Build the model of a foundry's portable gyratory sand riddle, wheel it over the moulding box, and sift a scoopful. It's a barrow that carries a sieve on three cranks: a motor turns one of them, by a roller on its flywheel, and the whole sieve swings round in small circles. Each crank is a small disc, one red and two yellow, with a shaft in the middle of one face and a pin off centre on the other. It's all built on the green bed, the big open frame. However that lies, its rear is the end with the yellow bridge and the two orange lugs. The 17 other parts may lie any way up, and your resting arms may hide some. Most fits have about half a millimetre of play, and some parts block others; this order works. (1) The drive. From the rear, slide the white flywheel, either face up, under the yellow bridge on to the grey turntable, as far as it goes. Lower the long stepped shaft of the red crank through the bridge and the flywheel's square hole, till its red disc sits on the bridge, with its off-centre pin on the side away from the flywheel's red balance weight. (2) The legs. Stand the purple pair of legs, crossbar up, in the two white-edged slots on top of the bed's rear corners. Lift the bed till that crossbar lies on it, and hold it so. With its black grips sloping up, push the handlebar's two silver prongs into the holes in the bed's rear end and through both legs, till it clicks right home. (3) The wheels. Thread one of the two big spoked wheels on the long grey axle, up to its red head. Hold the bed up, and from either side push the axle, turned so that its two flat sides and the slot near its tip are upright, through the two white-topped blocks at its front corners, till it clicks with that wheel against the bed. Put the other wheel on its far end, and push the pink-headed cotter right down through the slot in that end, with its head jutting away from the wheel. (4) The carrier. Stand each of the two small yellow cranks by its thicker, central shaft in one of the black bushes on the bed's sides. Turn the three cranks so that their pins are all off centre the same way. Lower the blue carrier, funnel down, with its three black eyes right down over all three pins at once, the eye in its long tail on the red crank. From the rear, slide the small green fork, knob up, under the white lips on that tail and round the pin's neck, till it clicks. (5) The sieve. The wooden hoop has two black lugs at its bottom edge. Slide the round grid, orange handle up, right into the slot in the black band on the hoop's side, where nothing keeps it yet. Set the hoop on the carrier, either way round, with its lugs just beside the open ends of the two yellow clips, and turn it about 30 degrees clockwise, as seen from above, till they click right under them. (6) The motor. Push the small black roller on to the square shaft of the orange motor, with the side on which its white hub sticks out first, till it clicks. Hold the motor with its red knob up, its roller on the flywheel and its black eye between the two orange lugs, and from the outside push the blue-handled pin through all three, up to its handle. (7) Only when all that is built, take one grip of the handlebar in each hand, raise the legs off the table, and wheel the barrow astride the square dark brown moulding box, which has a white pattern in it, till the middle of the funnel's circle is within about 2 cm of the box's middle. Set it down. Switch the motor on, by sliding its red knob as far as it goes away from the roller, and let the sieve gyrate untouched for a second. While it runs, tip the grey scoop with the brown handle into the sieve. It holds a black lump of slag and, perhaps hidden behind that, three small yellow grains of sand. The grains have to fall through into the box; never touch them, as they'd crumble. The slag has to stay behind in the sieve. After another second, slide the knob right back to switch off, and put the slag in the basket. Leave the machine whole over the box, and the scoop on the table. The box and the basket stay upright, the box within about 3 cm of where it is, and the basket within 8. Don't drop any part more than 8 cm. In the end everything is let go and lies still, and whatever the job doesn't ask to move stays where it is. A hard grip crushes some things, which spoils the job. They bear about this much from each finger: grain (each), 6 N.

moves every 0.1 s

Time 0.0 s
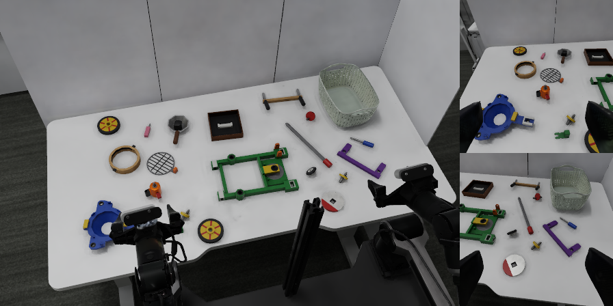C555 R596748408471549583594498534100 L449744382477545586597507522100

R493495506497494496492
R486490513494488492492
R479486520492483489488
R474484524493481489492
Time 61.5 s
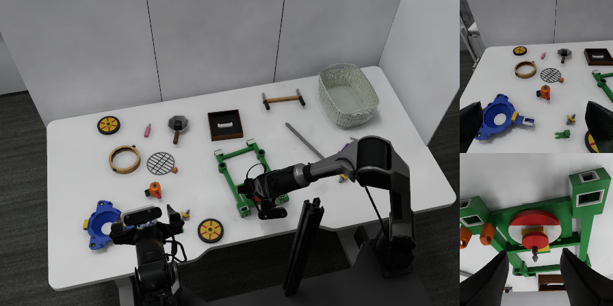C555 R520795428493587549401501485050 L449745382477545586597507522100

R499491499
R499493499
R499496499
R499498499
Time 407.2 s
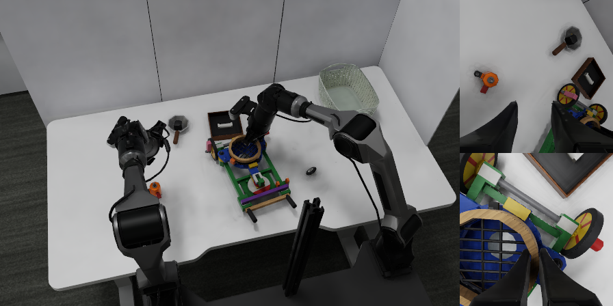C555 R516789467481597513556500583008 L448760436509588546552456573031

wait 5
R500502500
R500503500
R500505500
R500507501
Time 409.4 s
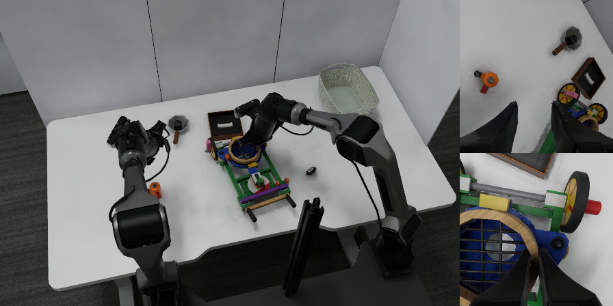C555 R518790464489597521586499551008 L448760436509588546552456573031

R505502495500518499493
R504502497500510499493
R504502499500505499493
R504503498499504499493
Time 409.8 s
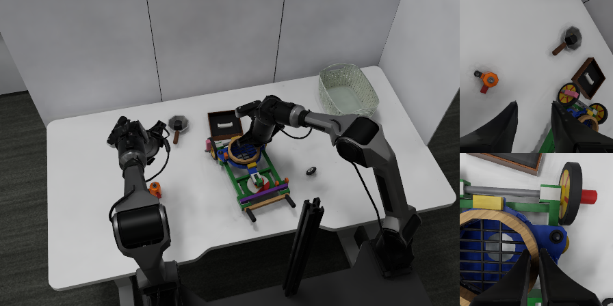C555 R519790463491597522590499544008 L448760436509588546552456573031

R503503498499504499493
R503503499499504499493
R503502499499503499493
R503502499
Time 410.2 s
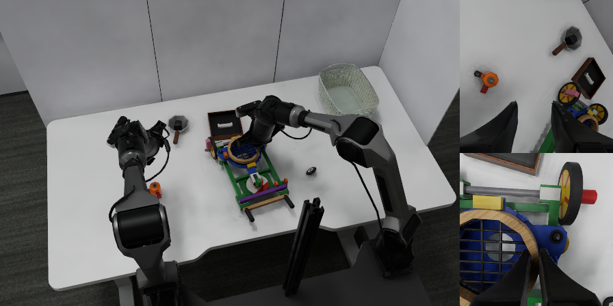C555 R519790463491597522591499542008 L448760436509588546552456573031

R503502499
R503502499
R502502499
R502502499
R501501499
R501501500
R501501500500500500514
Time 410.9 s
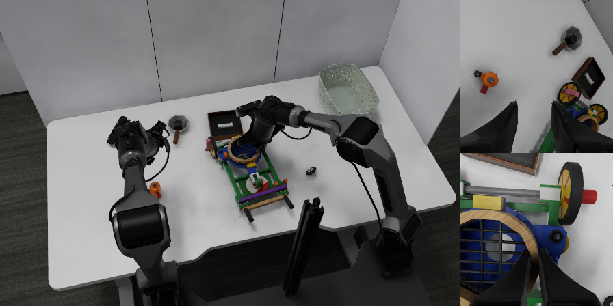C555 R519790463491597522591499541010 L448760436509588546552456573031

R501501500500500500508
hold
R498497501
R498497501501497500500
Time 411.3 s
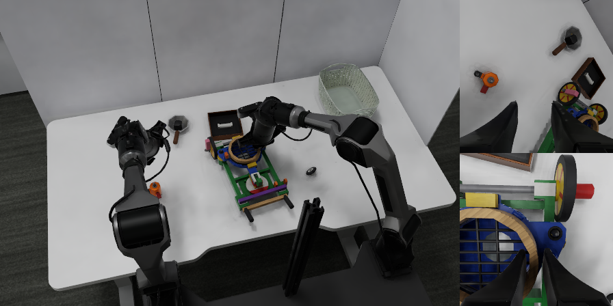C555 R520791462493597522592499539016 L448760436509588546552456573031

R498497501
R498497501
R498492499
R499486498
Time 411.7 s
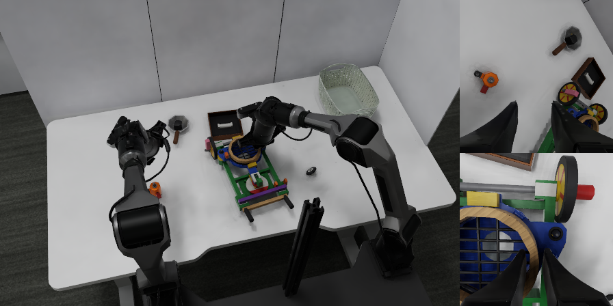C555 R520791462493597522592498540016 L448760436509588546552456573031

R500473495
R501461493
R499465495
R496475497502500503500
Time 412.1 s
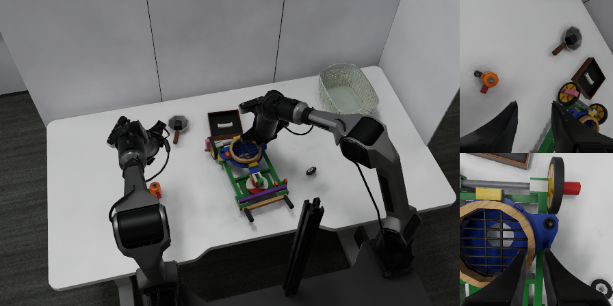C555 R522784461495598521592496540016 L448760436509588546552456573031

R495486498501500503500
R495490498
R495490498
R494490499501500503500
R495492499
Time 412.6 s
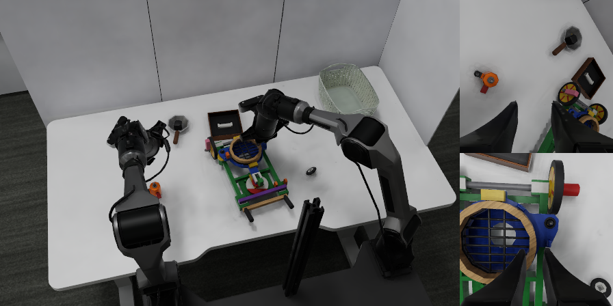C555 R521783461494597522592497540016 L448760436509588546552456573031

R496494499
R498497499
hold
hold
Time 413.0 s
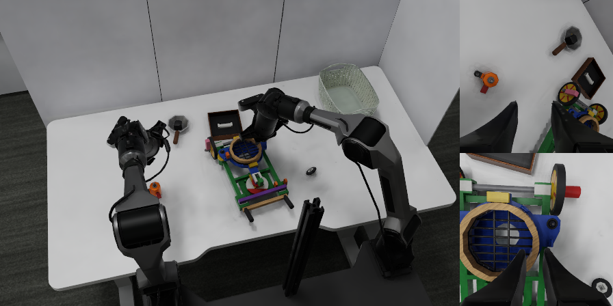C555 R520781461492597522592498540016 L448760436509588546552456573031

hold
hold
hold
R514500495501497498519 L500510497504501502510
R529500490501494496519 L499519494509501503510
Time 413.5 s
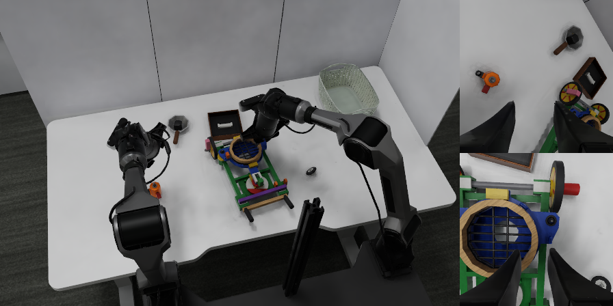C555 R522781459493597522591497541030 L448762434508588547553456573038

R540502487501492494508 L498525493513502504505
R529503493502493496500 L498516498512502503500
R531503495503493496519 L498515499512501505509
R535503494503492495520 L498518498512501508509
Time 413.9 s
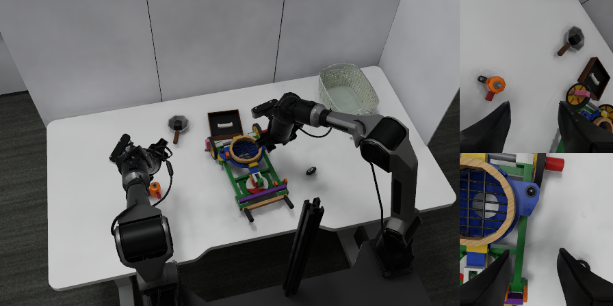C555 R533780454496598521588494548048 L448769431505582556557451566047

R542503492503491494509 L497523496513501510505
R531502496503493495500 L498516498510501507500
R531503495503493495509 L498514499508502509509
R535504493503492495509 L498515498507502511509
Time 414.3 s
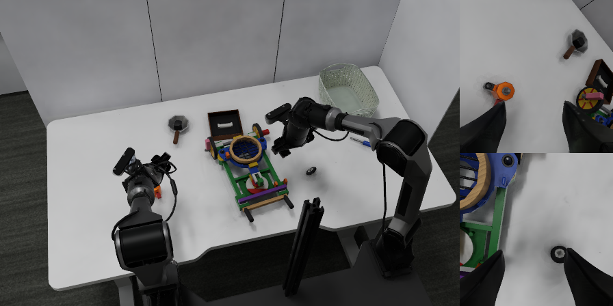C555 R544780451499597522583489554060 L447777429498577564563451561056

R542504491503491494500 L497519496506503513505
R531504495502493495500 L497514497505502510500
R529512495502493495500 L497516497503503512509
R530519494502493495500 L497521495501504515509
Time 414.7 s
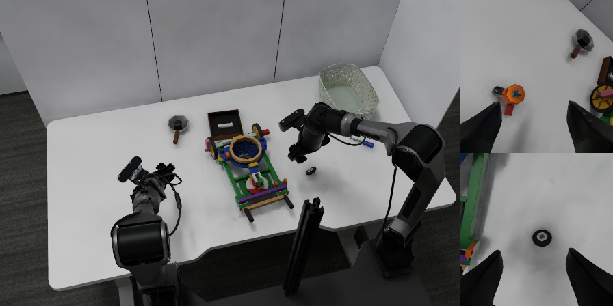C555 R554781447502597523579484560062 L447782427491574567572458556065

R527519495502494496500 L497519496500503514505
R517526499502495497500 L497517496499503514507
R508531502502497499500 L496514497499502513506
R504533503502498500500 L496514496498502512500
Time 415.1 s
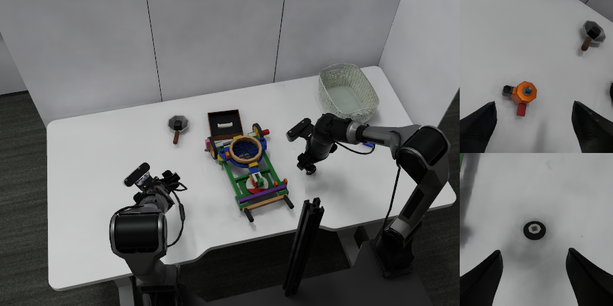C555 R560788446502597525576482563062 L446788425484572567579469552072

R504533502 L497512496498502510500
R504524502 L497508498499501507500
R503515502 L497510497498502509500
R503510501 L497512496496503511500
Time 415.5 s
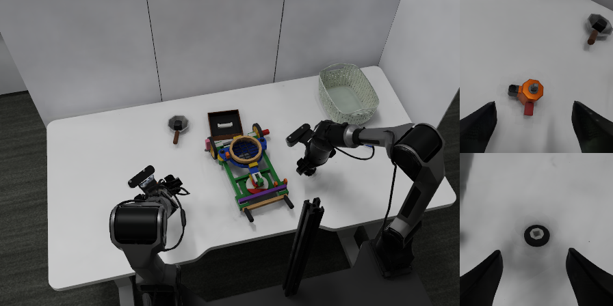C555 R560793446502597526576482563062 L446791424479572566584478550072

R504509501 L497513495496504512500
R504509501 L497510496497503510500
R504509500 L497509496497502510500
R503507500 L498509497497503510500
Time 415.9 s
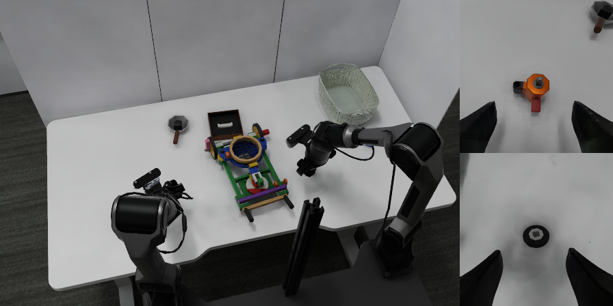C555 R560794446502597526575481563062 L446794423474572565588489547072

R502504500 L497510496496503511500
R501502500 L496510496496503510500
L497507496497502508500
L497505497498501505500
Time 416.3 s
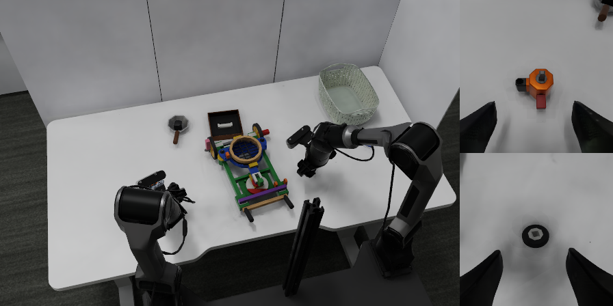C555 R560795446503597526575481563062 L446796423471572563590499543072

L498503498499500503500
L498502498
L498502498
L498502498
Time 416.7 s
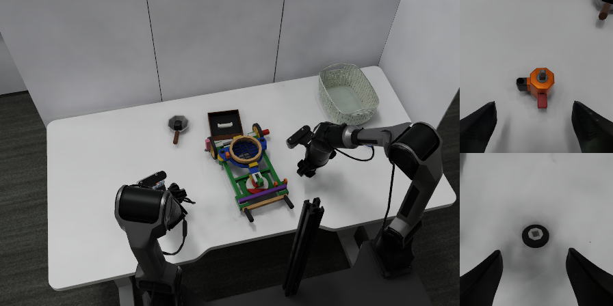C555 R560795446503597526575481563062 L446796422470571563590500543072

L498502499
hold
hold
hold
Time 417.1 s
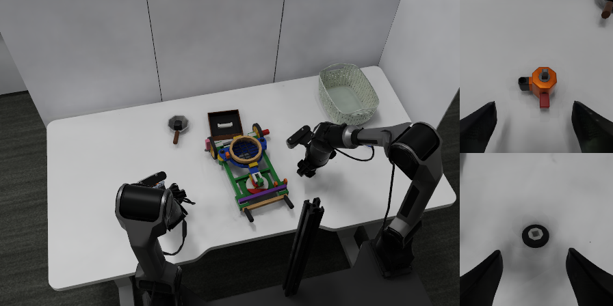C555 R560795446503597526575481563062 L445797422469571563590501543072

hold
R500510504 L498508507501499499500
R501520508500500499500 L495515514
R501525509 L494517519502498498500
R501525508 L494515523503499499500
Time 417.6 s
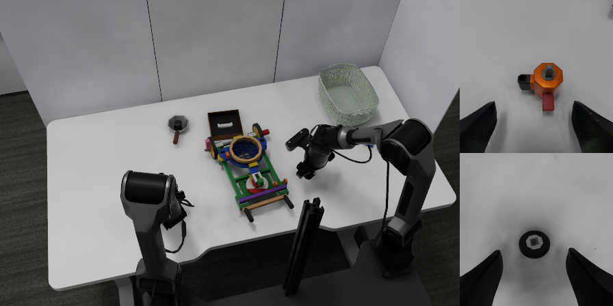C555 R561801448504597525575480563062 L444803424468573561589502545072

R500519507 L495510521503500499500
R500514506 L496507517
R500509504 L497504513
R500507503 L497502511
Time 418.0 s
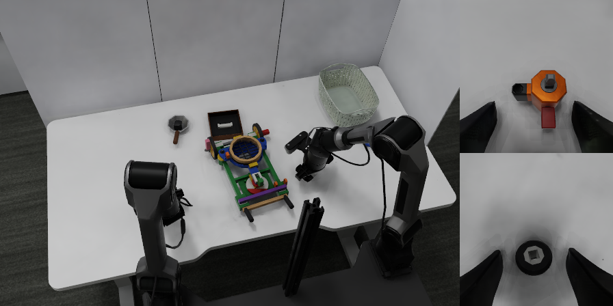C555 R561806450504597525575480563062 L442806428468572561589501545072

R500504502 L498500509
R500502501 L499498508
L500497507
L500497506
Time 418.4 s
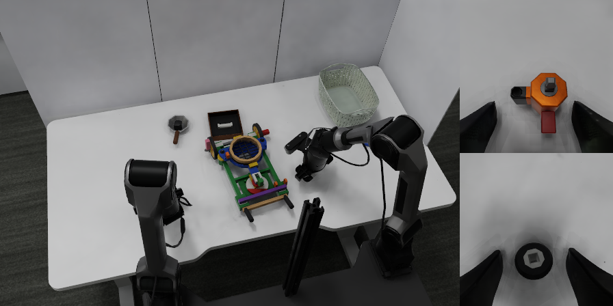C555 R561807450504597525575480563062 L442806429469572562589501545072

L500497505
L499497505
L499498505
R500500500500500500493 L500498503501500500494
R500500500500500500493 L500499502501500500494
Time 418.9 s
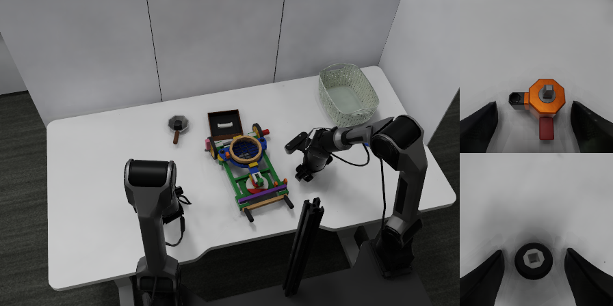C555 R561807450504597525575480563059 L442806430469571563589500545070

hold
hold
hold
hold
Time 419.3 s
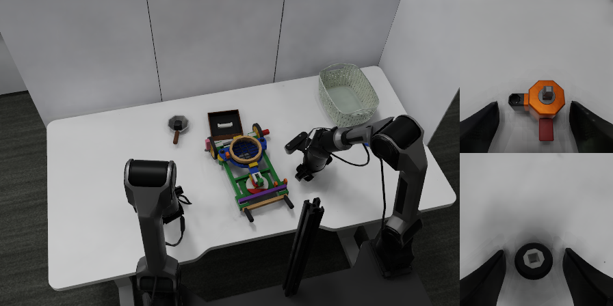C555 R561807450504597525575480563055 L442806430469571563589500545067

R500500500500500500460 L500501499500500500460
R500500500500500500460 L500500499500500500460
R500500500500500500460 L500500500500500500460
R500500500500500500466 L500500499499500500460
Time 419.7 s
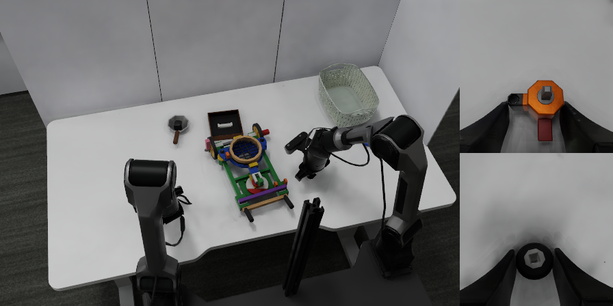C555 R561807450504597525575480563035 L442806430469571563589500545048

R500500500500500500466 L500500499499500500460
R500500500500500500466 L500500499500500500460
R500491500 L501492499
R500482500 L501483499
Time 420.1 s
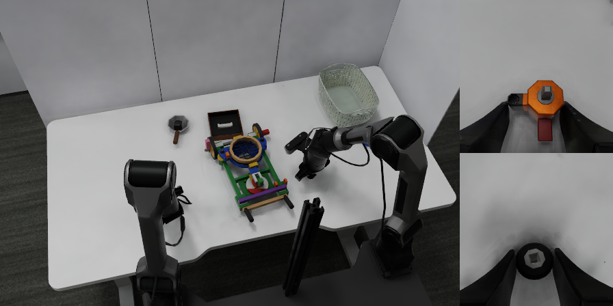C555 R561806450504597526575480564035 L442805430469571563590499545048

R500475500 L500476499
R499469501 L499473500
R498476501 L499481501
R498484501 L500489502
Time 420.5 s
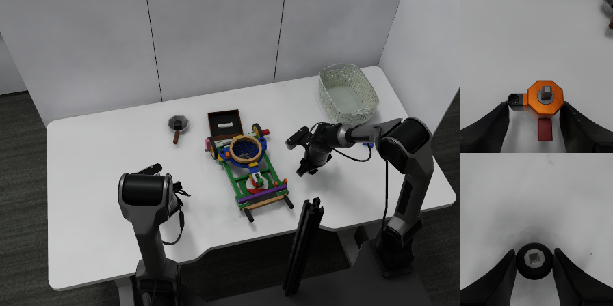C555 R561801450504597525574480564035 L442798430469571563590501544048

R498490500 L500495501
R497492501 L500496502
R497492501 L500496503
R497492502 L500496503
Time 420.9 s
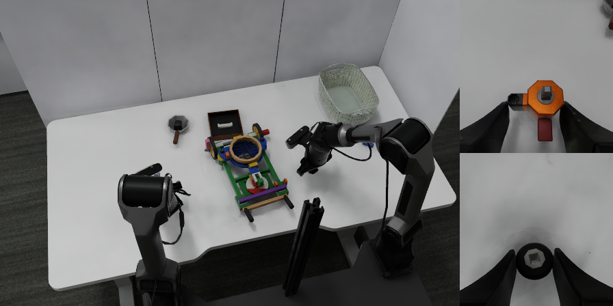C555 R561800450504597525575480564035 L442798430469571563589500545048

R497493501 L500497502
R498496500 L500498501
R499498500
hold
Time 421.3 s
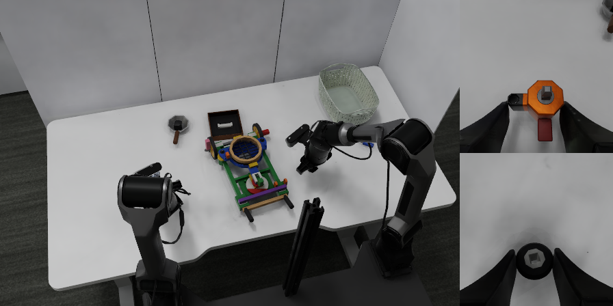C555 R561798450504597526575480563035 L442797430469571563589499545048

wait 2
R493491493500493502490 L502487501500501501490
R485482485501486504490 L504475501501502501490
R480476479501480506490 L514470503504508504490
R480476476501478506490 L523473504506513506490
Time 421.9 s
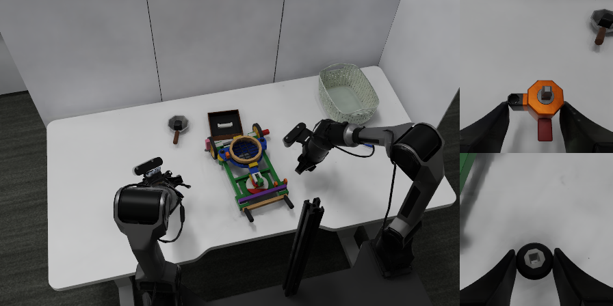C555 R555791447494596528566483573035 L444789431470568567591500541048

R481478474500477506490 L531477505508517508490
R481479473500477505490 L532480504509519509490
R481479473500477505490 L532480504510520511490
R481479474500477506490 L533480505511520511490
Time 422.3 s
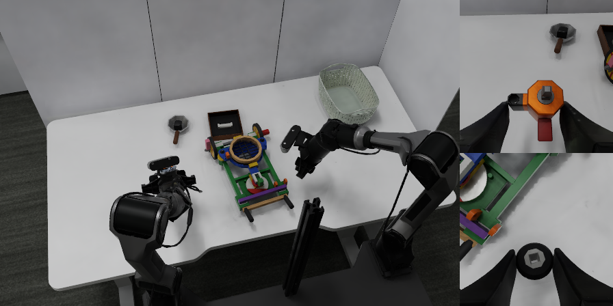C555 R549782439480595525546487588035 L455783433480559578598505521048

R481478474500478506490 L534479506512520510490
R479477475501478506490 L533479506512520510490
R478476476501477507490 L534479506512520510490
R477474477501477507490 L535479506513520510490
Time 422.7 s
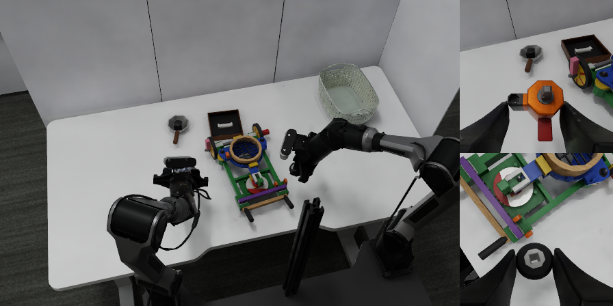C555 R542774431467593519523489597035 L466776435493548588599515500048

R477474477501477507490 L535479506513520510490
R477474476501478507490 L535479505513521509490
R477474476501478507490 L537480504512521509490
R477473476502478507490 L540480502511522508490
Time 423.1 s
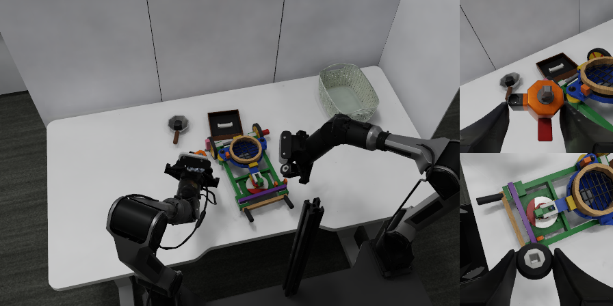C555 R535767425457590511502489599035 L475770437507537592595524483048

R478473476502477508490 L543482498509522506490
R478473476501477508490 L545482496508522504490
R478474476501477507490 L546485490505520500490
R478474476501478507490 L546489485502519497490
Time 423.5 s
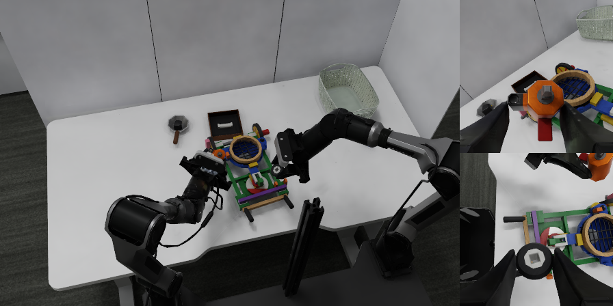C555 R527756417447585499475485596035 L490765436529531590587532461048

R485484483500485504490 L533494488500513497490
R486488486500487503490 L532496485498512495490
R486490486499487503490 L535497482496513494490
R485489485499486503490 L537497480495514493490
